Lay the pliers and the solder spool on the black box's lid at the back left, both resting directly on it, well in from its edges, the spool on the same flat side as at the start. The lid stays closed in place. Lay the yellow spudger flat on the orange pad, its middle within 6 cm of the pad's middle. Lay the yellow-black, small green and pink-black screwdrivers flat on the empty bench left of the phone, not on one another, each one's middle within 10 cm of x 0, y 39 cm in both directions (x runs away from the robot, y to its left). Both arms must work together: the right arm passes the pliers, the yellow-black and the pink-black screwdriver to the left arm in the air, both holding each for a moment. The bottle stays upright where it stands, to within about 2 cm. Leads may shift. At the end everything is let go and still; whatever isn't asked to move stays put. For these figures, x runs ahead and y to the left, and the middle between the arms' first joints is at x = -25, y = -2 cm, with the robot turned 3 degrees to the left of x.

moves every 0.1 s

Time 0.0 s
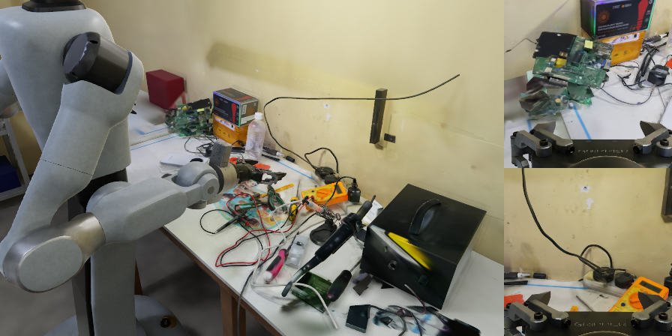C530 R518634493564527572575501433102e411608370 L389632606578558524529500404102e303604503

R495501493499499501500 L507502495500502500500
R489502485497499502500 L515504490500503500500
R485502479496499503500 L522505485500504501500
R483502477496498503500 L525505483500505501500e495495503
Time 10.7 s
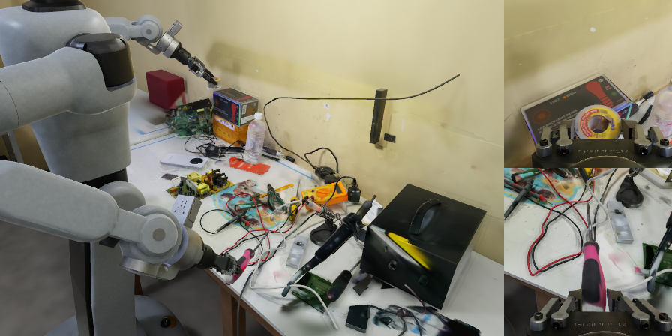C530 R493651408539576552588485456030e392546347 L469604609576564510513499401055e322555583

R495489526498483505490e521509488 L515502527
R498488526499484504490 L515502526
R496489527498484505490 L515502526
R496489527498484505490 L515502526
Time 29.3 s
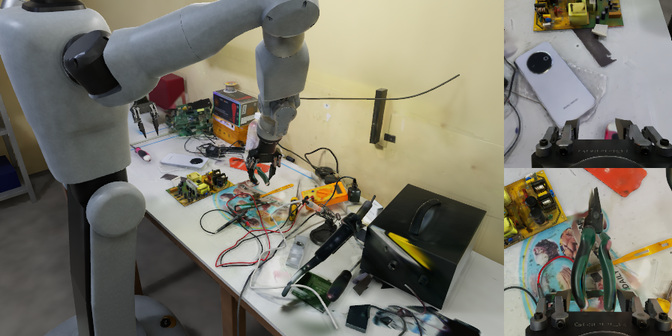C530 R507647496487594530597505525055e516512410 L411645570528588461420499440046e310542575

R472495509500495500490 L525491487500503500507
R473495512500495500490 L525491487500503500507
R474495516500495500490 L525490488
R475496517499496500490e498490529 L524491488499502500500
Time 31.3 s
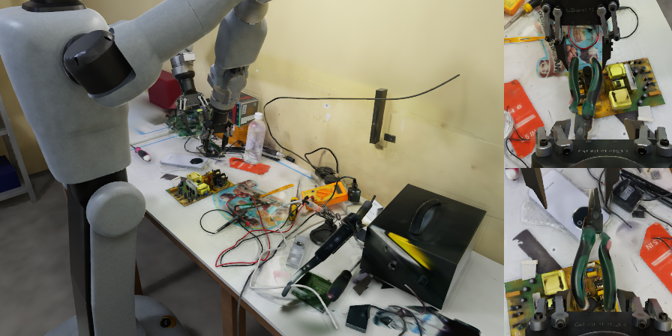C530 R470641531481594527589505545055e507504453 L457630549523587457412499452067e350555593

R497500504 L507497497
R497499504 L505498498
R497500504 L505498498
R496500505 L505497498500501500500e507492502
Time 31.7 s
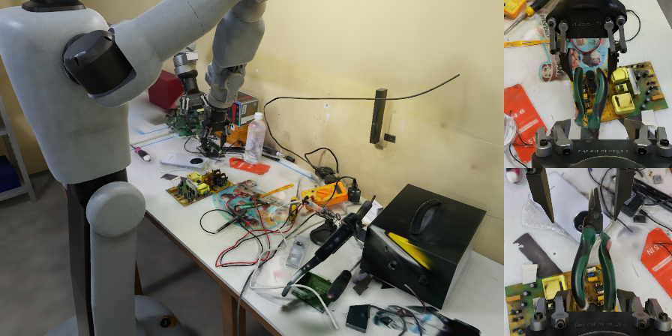C530 R469640533481594527589505545055e507504455 L459629548523587457412499452067e353555594

R498500503 L503498499e505491502
L503500500501500500505
L503500498500500500505
L504499497
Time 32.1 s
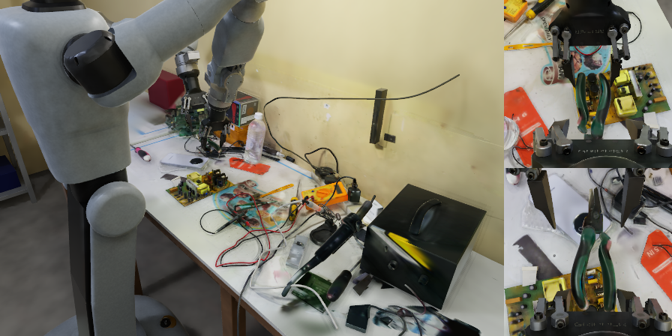C530 R468640534481594527589505545055e506504456 L461628547523587457412500453071e355553594

L503499498
Re503504498 L502499499
Re503504498 Le503495501
Le502495501
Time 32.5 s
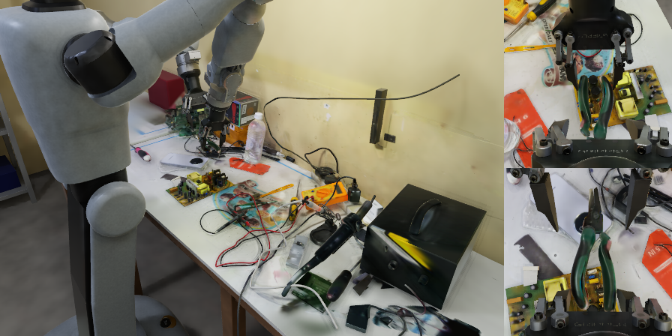C530 R468640534481595526589505545055e507505456 L462628547523587457412500452071e356552594

hold
hold
hold
hold
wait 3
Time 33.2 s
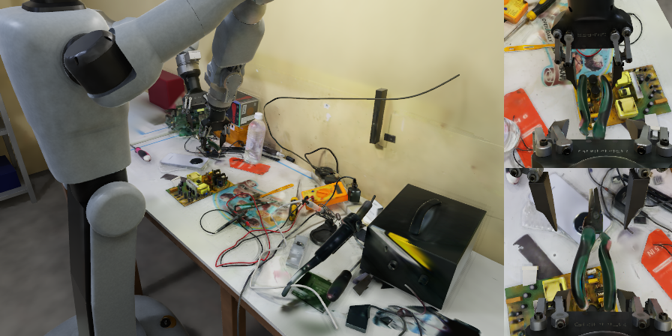C530 R468640534481595526589505545055e507505455 L461628547523587457412500452071e356552594

L503507498500501500500
L505514497
L505519495500501501500
L504518494
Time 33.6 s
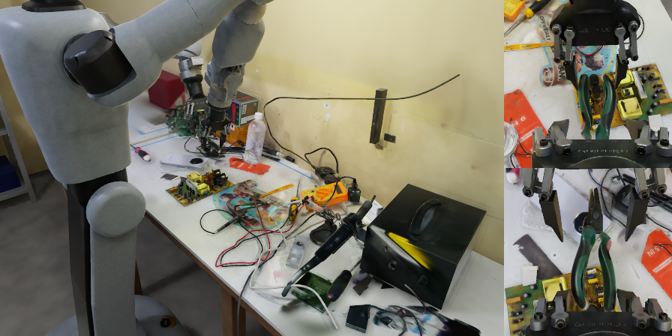C530 R468640534481595526589505545055e507505455 L463633545522588457411499454071e359554595

L504515494
L502509497
L501508498
L502508497
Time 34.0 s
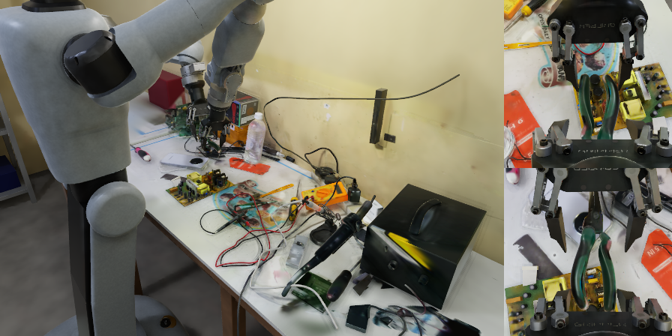C530 R468640534481595526589505545055e507505455 L464637544522588457411499454071e361555595

L501508496
L501506497
L501506499e503496501
L500505499e503494501
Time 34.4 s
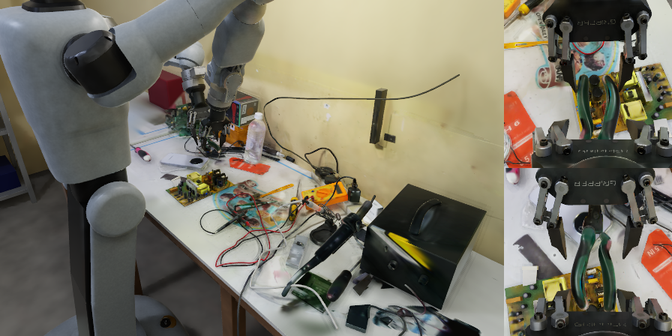C530 R468640534481595526589505545055e507505455 L465639542522588457411499454071e362555595

L501504499
L501504498
L501504498
L500503499
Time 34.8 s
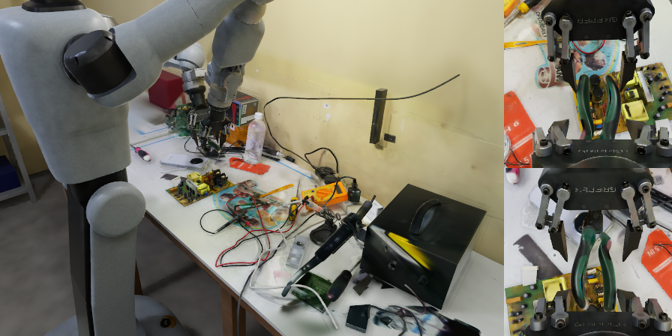C530 R468640534481595526589505545055e507505455 L465641542522588457411499454071e363555595

hold
L500501500500501500460
L500501500500501500460
L499501500500500500460
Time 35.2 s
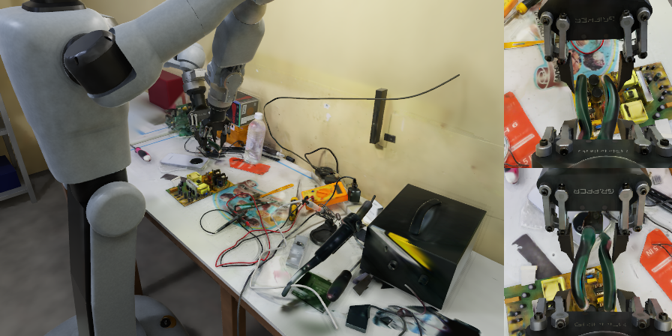C530 R469640534482595527589504545055e507505455 L465641542521588456411499454049e363555595

L500500500500500499460
L500500500500500500460
L500500500500500500460
hold
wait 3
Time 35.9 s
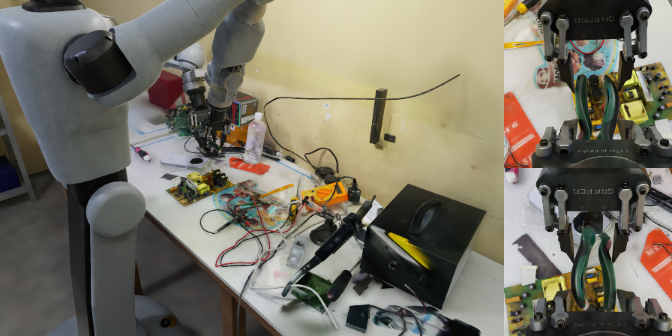C530 R469640534482595526589505545055e507505455 L465641542521587456411499454049e363555595

R499500500500499501524
R499500500500499501524
R500500500501500500521
R502501500500500499507
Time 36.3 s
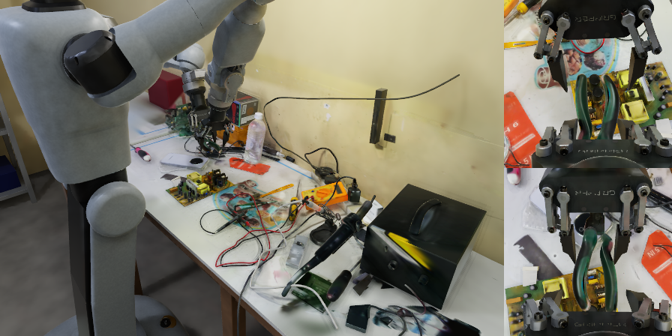C530 R468640534481594527589505546078e507505455 L465641542522588457411499454049e363555595

hold
hold
hold
hold
R503491496 L497493508
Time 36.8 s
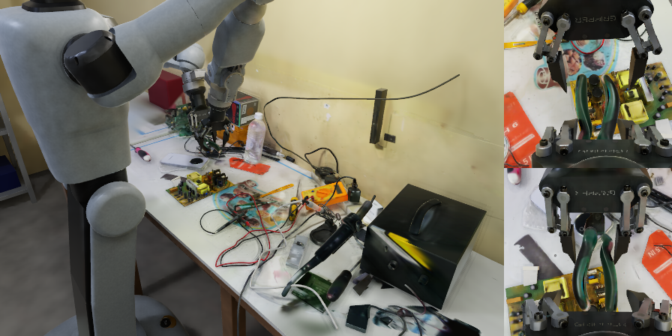C530 R468640533481595526589505546078e507504454 L465641542521587456411499455049e362555595

R505481494 L494487515
R508480491502501499500 L495480525
R509485488503501499500 L494478527501499499490
R509488485502501500500 L494477530
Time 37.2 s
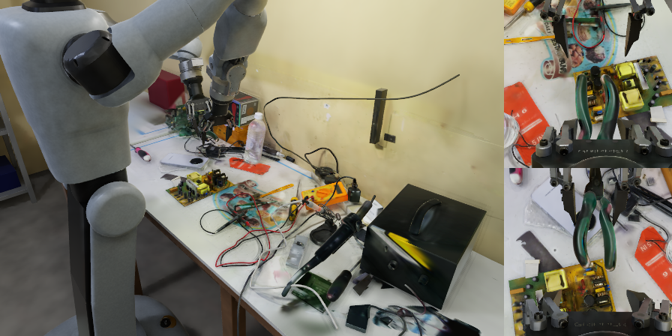C530 R472633529482594528589503545078e507500448 L462633551521588457411499454049e357551595

R506493492e496488490 L496486518
R507498492503501500500e497491491 L501486520500495500490
R510502487504502499500 L501483525500493500490
R512503483503502499500 L503479532501492499490
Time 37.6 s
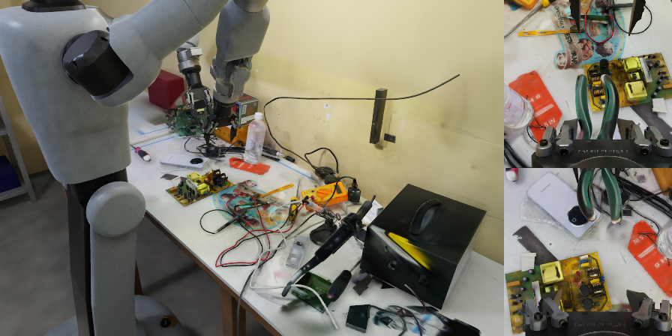C530 R476632525484593532590501543078e507497441 L461626560524588458414499448049e353549594

R513503481504502499500 L504481529500491500490
R516504479506503499500 L506483528500490500490
R516506476505504499500 L507484528500490500490
R515505476505504499500 L506484526500490500490
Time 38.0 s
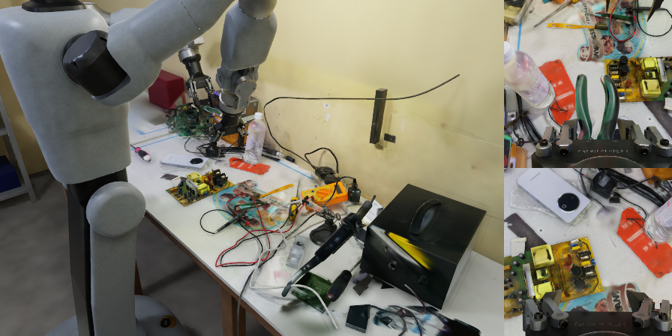C530 R483634517487591539592496540078e510498430 L463620571529588462422499437049e351547594

R516504477506503499500 L507484526500490500490
R516505476506503499500 L507484526500490499490
R516506477505504499500 L507485526501490499490e497490500
R516505477505504499500 L507485527501490500490e499488500
